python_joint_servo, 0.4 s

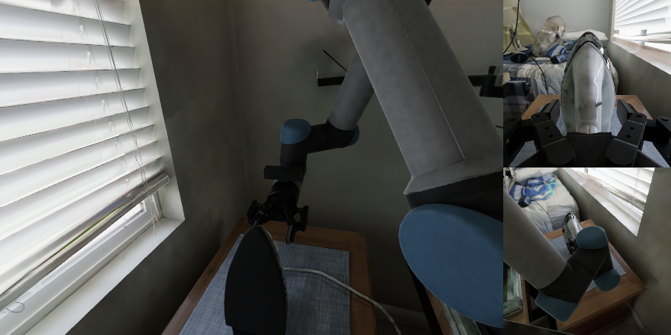R joints -234 -52 112 -71 -54 -173, 392 -65 171, 0 99 -16, 100 0 0, 68. Camera 269 344 500, 33 -87 -37, -94 -32 -8
arm.servo_j([-4.081, -0.902, 1.947, -1.240, -0.948, -3.024])
arm.gripper.move(0.068)

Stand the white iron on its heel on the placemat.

arm.servo_j([-4.103, -0.894, 1.911, -1.207, -0.969, -3.029])
